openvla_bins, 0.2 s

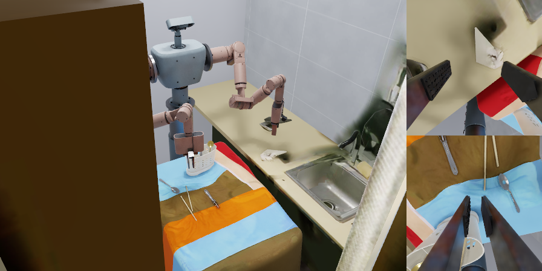R -65 158 1895, 5 89 46, -98 12 -13, 16. L 431 -36 2141, 1 84 55, -33 52 -79, 82. Camera 1334, 0 -83 -56

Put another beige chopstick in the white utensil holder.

123 162 118 78 132 119 71 128 128 128 128 128 128 254
